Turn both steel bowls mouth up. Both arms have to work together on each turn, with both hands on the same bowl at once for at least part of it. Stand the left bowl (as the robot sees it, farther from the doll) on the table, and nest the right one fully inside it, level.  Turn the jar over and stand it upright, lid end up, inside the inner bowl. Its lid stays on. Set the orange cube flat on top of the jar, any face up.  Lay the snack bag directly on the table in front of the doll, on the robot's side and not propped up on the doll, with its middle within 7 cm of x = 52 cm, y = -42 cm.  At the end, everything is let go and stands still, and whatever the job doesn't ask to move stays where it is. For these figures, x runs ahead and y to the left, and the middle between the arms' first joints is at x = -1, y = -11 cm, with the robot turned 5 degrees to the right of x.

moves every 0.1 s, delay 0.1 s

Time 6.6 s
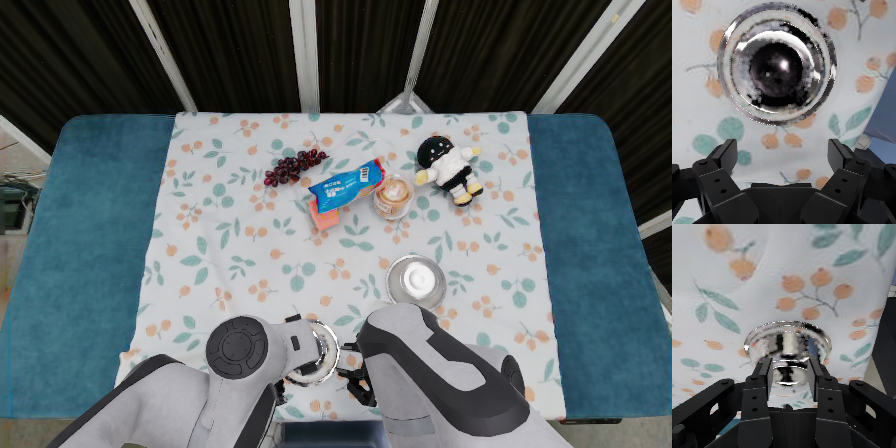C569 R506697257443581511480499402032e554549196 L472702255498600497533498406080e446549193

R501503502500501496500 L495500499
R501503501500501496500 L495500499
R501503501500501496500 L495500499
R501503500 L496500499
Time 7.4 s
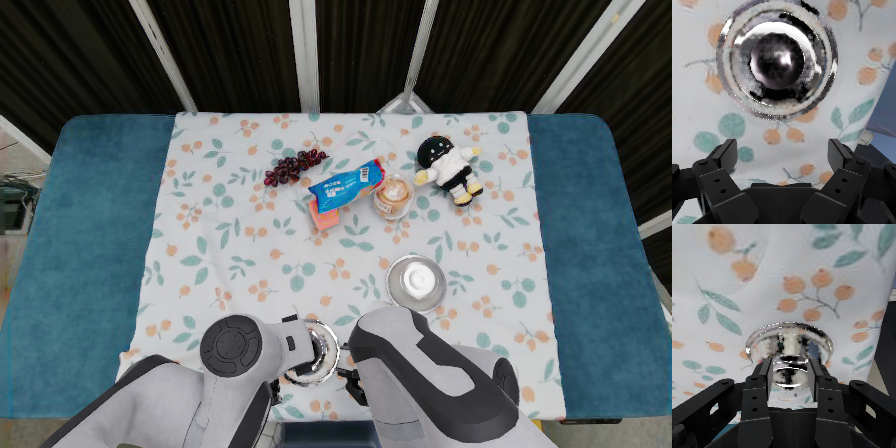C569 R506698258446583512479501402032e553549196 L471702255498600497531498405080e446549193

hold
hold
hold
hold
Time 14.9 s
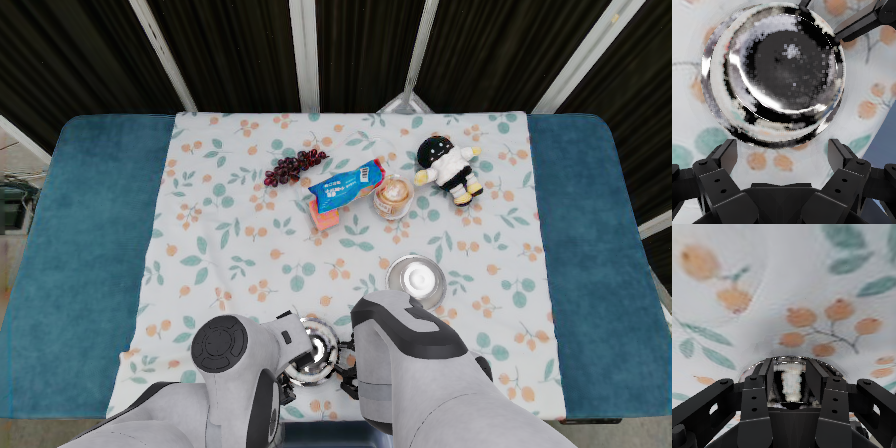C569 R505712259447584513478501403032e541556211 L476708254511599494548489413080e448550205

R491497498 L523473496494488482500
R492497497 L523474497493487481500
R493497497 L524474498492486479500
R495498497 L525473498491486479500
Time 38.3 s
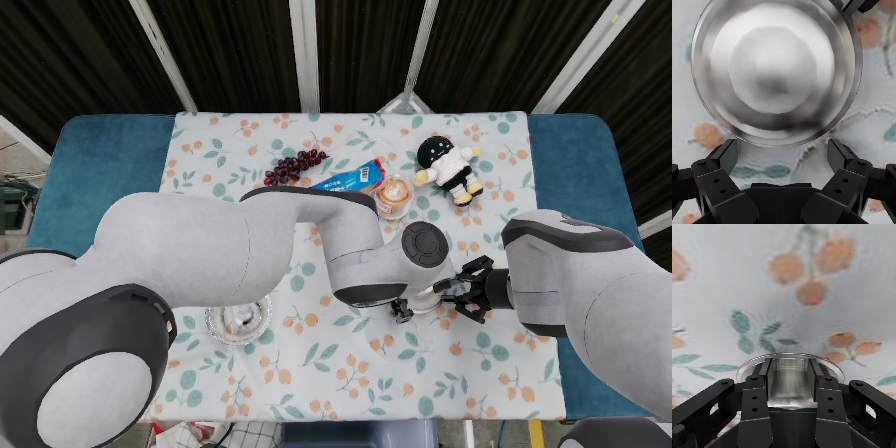C569 R562711294446582516473501404032e559563229 L531716292498600500526500404080e445583258

R496503501 L498504496497502501500
R496503501 L499504495497502501500
R495503501 L500504495497502501500
R494503501 L501504494497502501500
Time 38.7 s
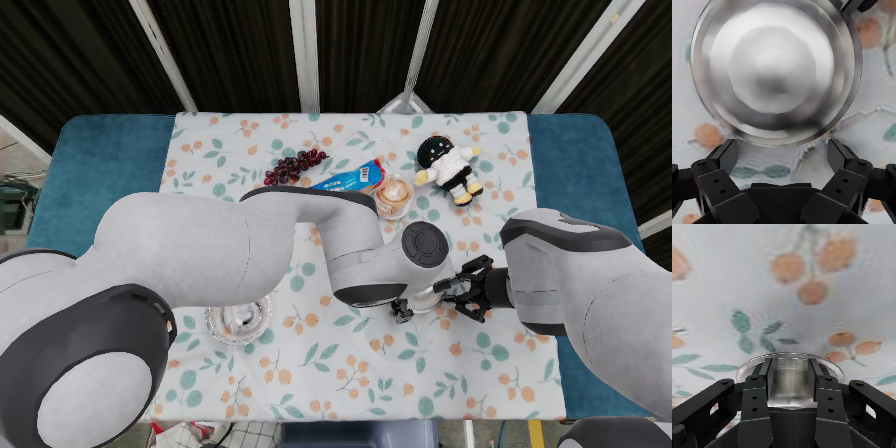C569 R562711294446583515474500404032e559563229 L531716292498600500526500404080e445583258

R493503501 L502503492497502501500
R492503502 L503503491497502501500
R492502502 L503501490497502501500
R492500501 L504499490497502501500
R493500501 L505496490497502501500
R493499501 L505494489497502501500
R494499501 L506490489497502501500
R494499501 L507487489497502501500
R495499500 L509482488497500499500
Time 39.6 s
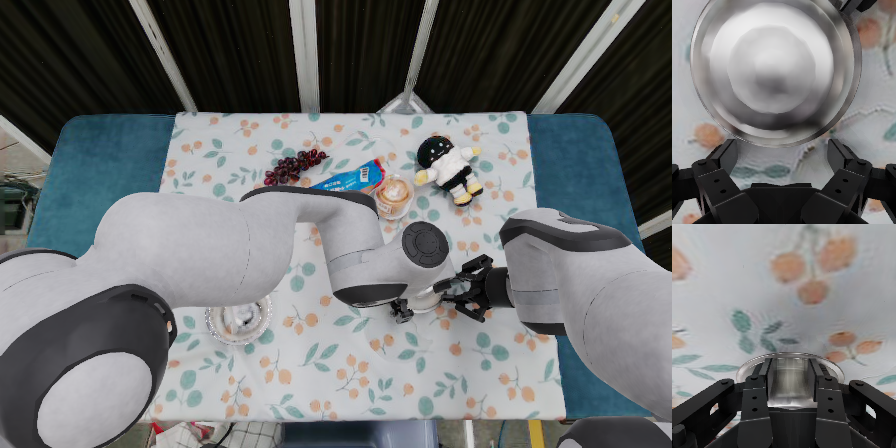C569 R562711294446583515474500404032e559563229 L531716292498600500526500404080e445583257

R496499500 L511478488497499498500
R496499500 L514473488496497495500
R497499500 L517469488496495493500
R497499499 L519465488495492489500
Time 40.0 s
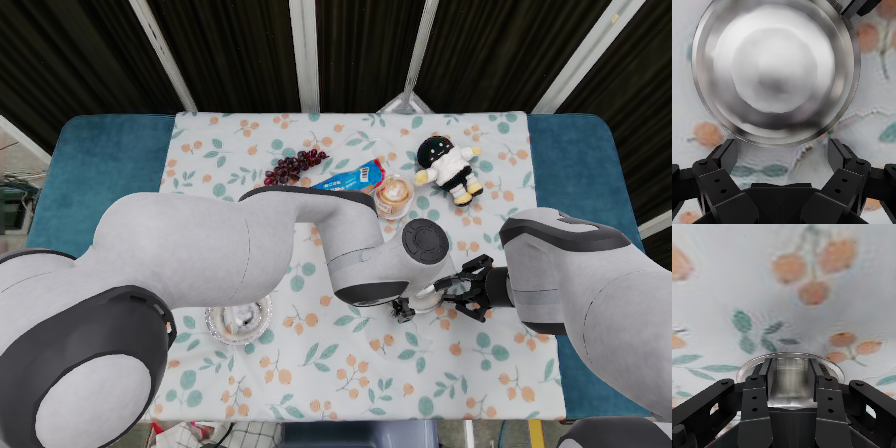C569 R562711294446583514474500403032e559563229 L532715292498600498529498404080e445583257

R497499499 L521464487495490486500
R495500498 L522464485494488484500
R494500498 L522466484493486483500
R493500497 L522467482492485482500
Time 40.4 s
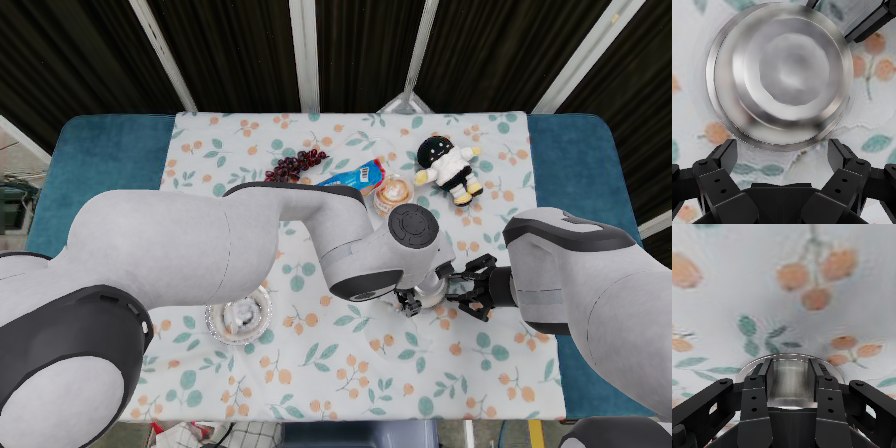C569 R564711294447583515473500404032e559563229 L534709293509599495540491409080e441581256

R493501497 L522468482491485481500
R494501497 L522469482490484481500
R494501496 L522470482488483480500
R495501496 L523471482486483480500
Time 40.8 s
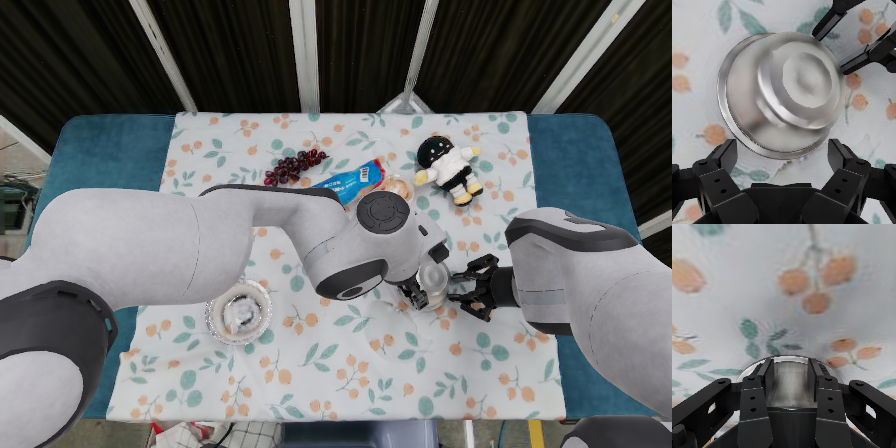C569 R565711294447583515473500404032e560563229 L538703294526596492553479418080e434580256

R496502496 L524472482485483479500
R497502495500500503500 L526472483483483479500
R499502495501500505500 L526472484482483480500
R503502496501500506500 L523472486481484481500
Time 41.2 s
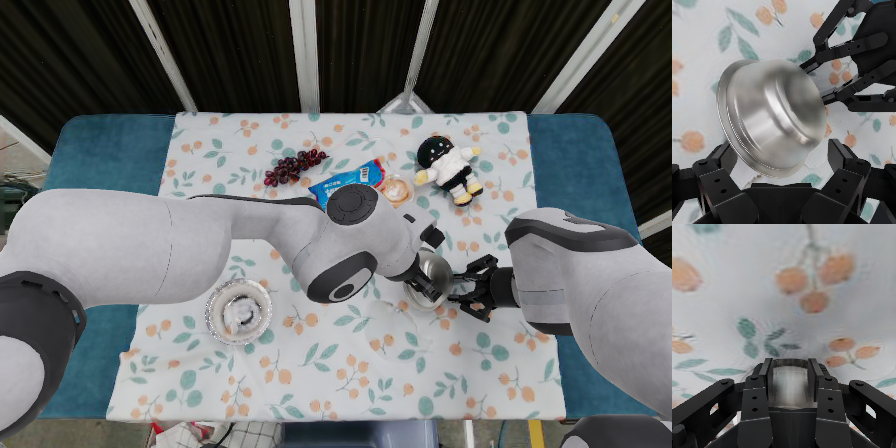C569 R564711294446583515473500404032e560563229 L543697294542590488560462430080e429582257

R506501497502500506500 L519472489482485483500
R508501499503500505500 L514476490485489486500
R508501500503501505500 L510478492486490487486
R507501501503501505500 L508480493486491488486
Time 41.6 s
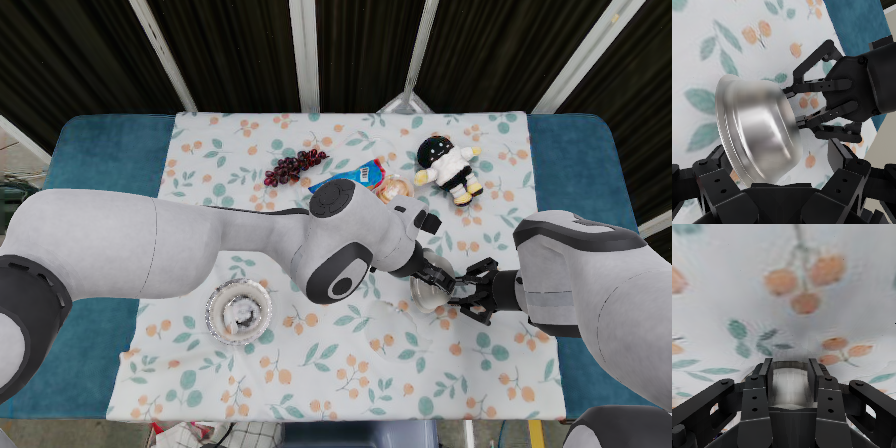C569 R564711292442580514474498404032e561563230 L550691293559579484563442448078e422589260

R507501502504501504500 L506480494487492489490
R507502503504501503500 L505482493489494490500
R507502503504501503500 L504482495488494490484
R506502503504501504500 L504482496487493489484
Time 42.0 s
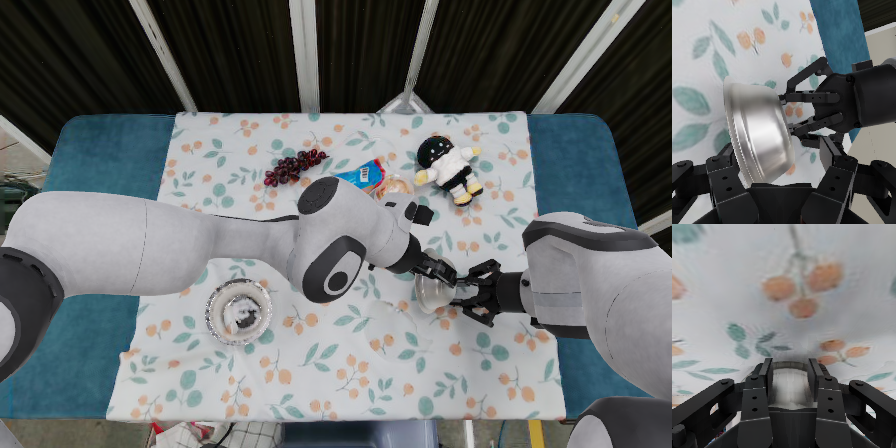C569 R564711292439578515474498403032e563564231 L552689294567572482562432460065e417594262

R507501503504501504500 L504481497486492488486
R508501503504501505500 L505482497483491486481
R509501503504501505500 L505482497481491484486
R508502503503501504500 L505483495485493487460
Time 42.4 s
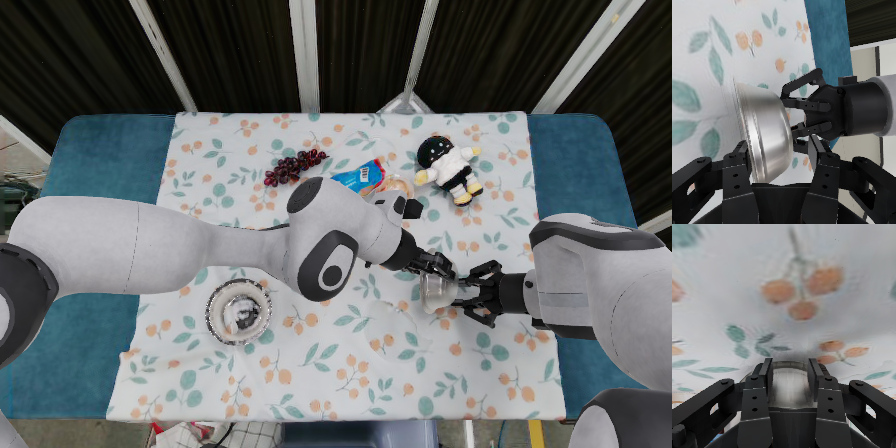C569 R565711291436575515474498403032e564564231 L553688295574564480559423475042e413601264

R507502503503501502500 L504484495490496490463
R506502503503501501500 L503483494495499493464
R505502503503501501500 L503482494498500495474
R504501503503501501500 L499487495499501497484
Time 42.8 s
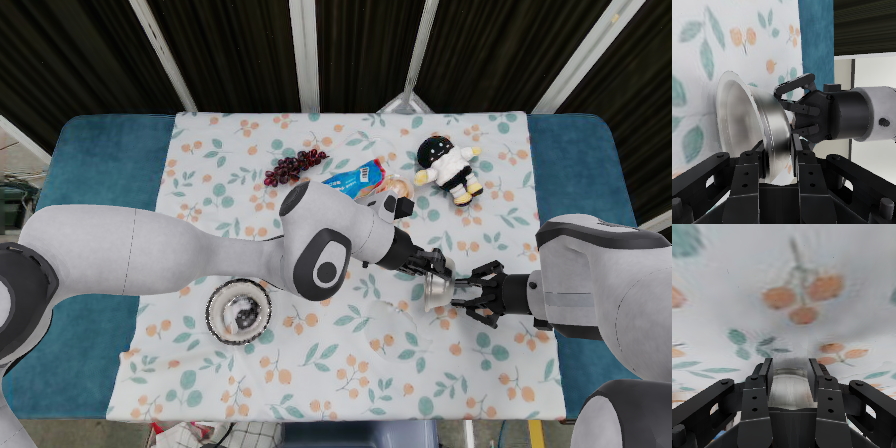C569 R565711291434574516474498403032e565565232 L554686295580555478553417486013e409608265

R504501503 L497489495499501498491
R504501502 L497489495500501498491
R502501501 L498490494500502498491
L498494494
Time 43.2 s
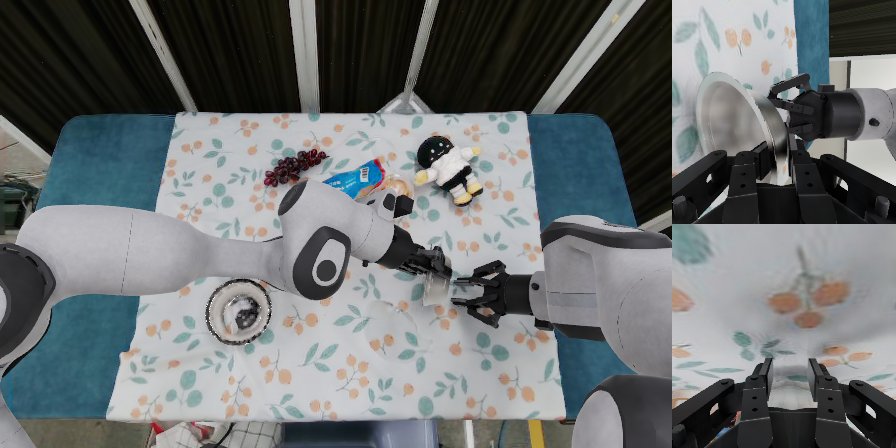C569 R566711292434573518474500404032e565566233 L554685296582554478552416487009e408608265

L498498495
L498500496
L499501498
hold
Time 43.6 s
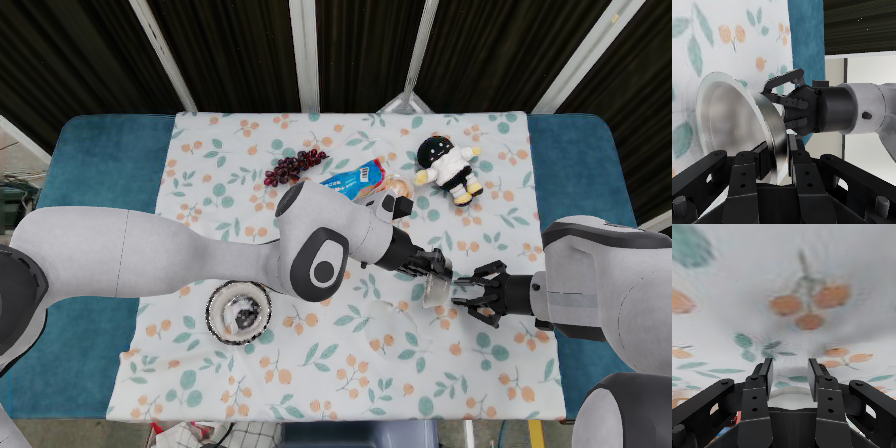C569 R567712292434573518473500404032e565566233 L554683294582553477551415486009e407608264

hold
hold
hold
hold
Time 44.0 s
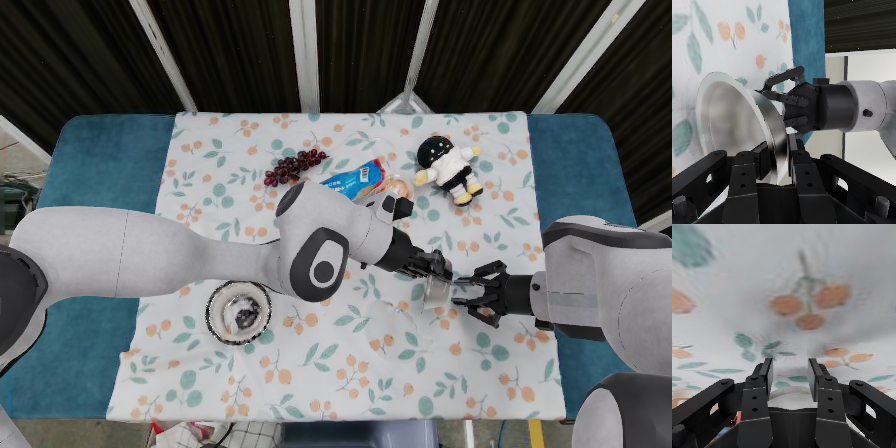C569 R567712292434573518474500404032e565566233 L554683294582553477551415486009e407608264

L500500502
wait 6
R506487498 L499501499501500505491
R512476497 L497502499502500509491
R517462497502500499540 L496503499503499515491
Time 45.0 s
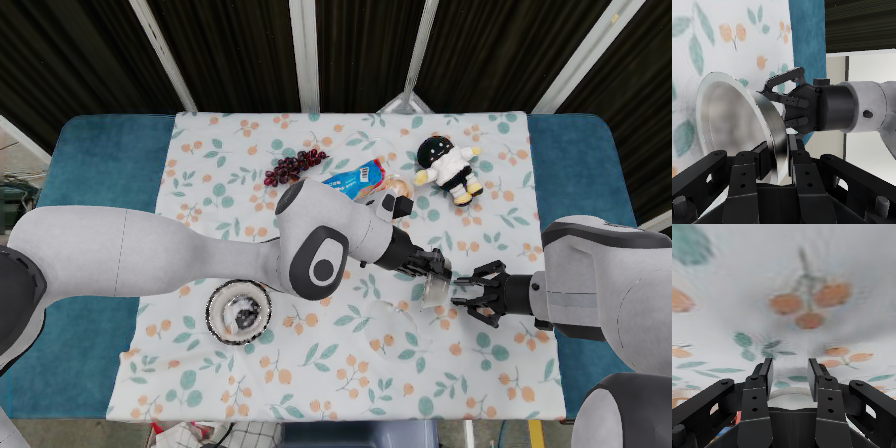C569 R567711292434573518474500404032e565565232 L553683294581554477552416486009e408606264

R520450497503499499540 L495504498504499519491
R518447496504499499540 L494505498504499520491
R508454501510496498531 L490506499505498523491
R498463506515494497522 L486508500506498526491
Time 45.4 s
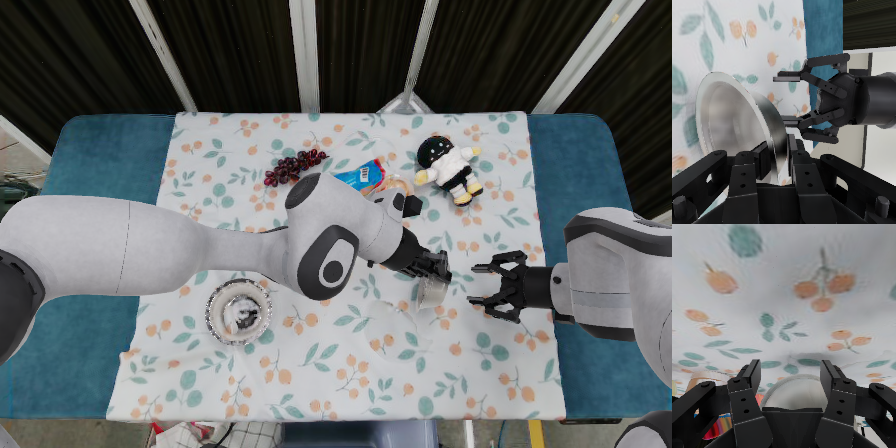C569 R572701295435573520475505403058e567561226 L553683293573564477562423483009e414595262

R492473510519491495513 L480509500506497529491
R490479513521491493500 L477509501507497530491
R489483516523491492500 L473508501508497530491
R488484518523491492500 L470508501508497530491
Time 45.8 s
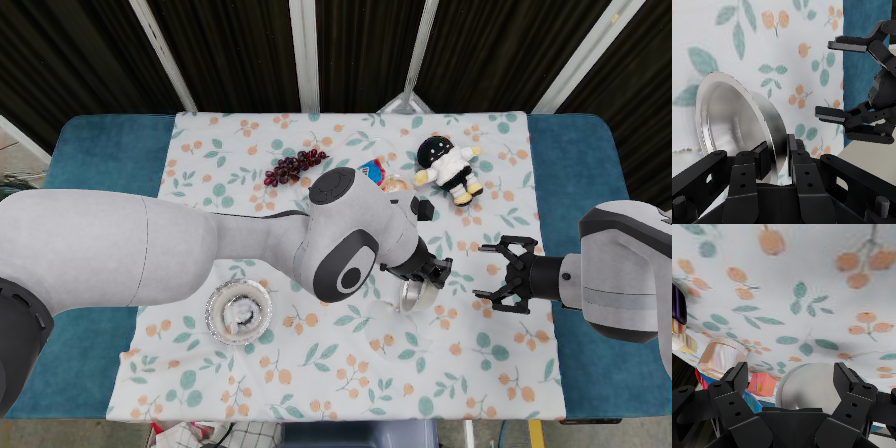C569 R571692300436571529483524404076e567557220 L549685291555581480579441481009e426580255

R489483518524490492500 L467508500508497530491
R490483519524491492500 L464508500509497529491
R491482520524491491500 L463509500509497529491
R492482520524491491500 L461510499509497529491
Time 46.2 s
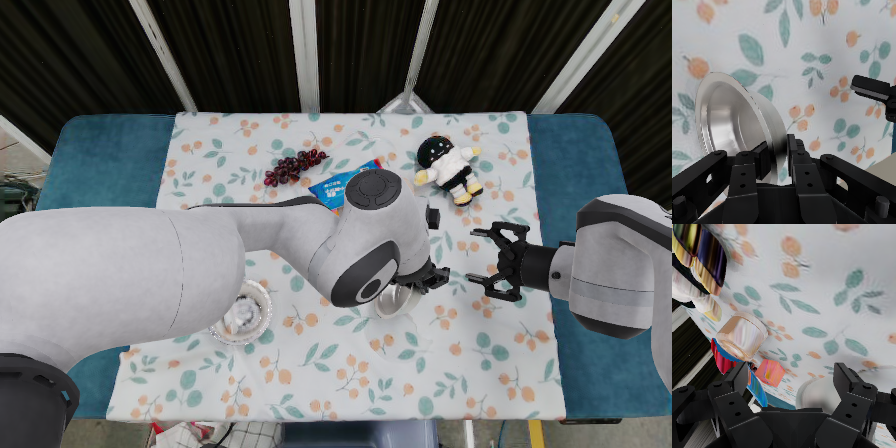C569 R567688307436566539495547412076e566556218 L541687289531594484592466479009e438568245

R492482521524491491500 L461512499509497528491
R492482522524491491500 L462512499509498528491
R492482524524491491500 L464514500509498528491
R492482524524491491500 L465515500509498527491
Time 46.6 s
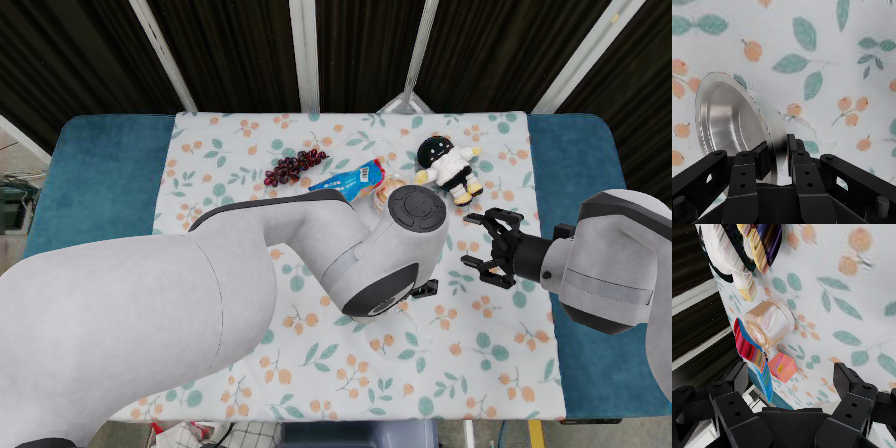C569 R563683314437560549506567426076e565556217 L531690286504599490597494478009e447563237

R492482524523491492500 L467517500509498527491
R492483523522491493500 L468518500509499526491
R494487519518492494500 L469520501508499526491
R496491516515493495500 L471522501508499526491
